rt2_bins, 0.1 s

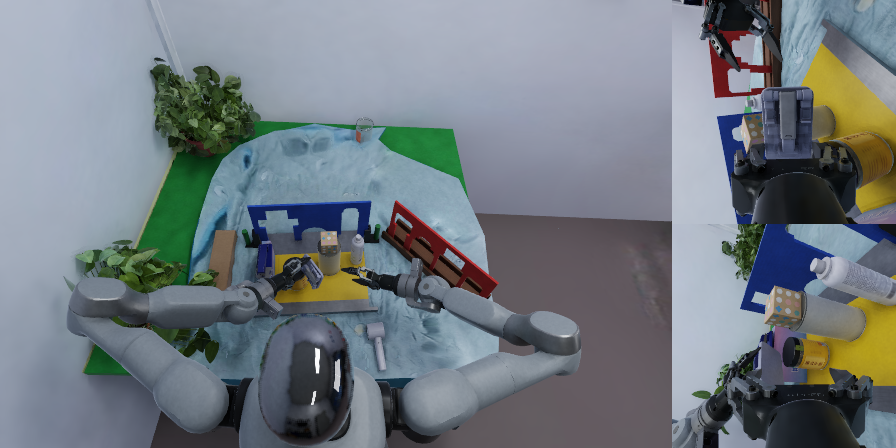R 456 -72 198, 34 87 -35, 8 -40 -91, 96. L 485 66 196, 68 -56 -47, -32 34 -88, 67. Camera -132 -40 1397, 55 1 -84, 2 -100 1

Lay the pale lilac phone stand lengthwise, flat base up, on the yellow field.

0 123 131 132 140 139 128 13 125 126 129 115 125 135 188
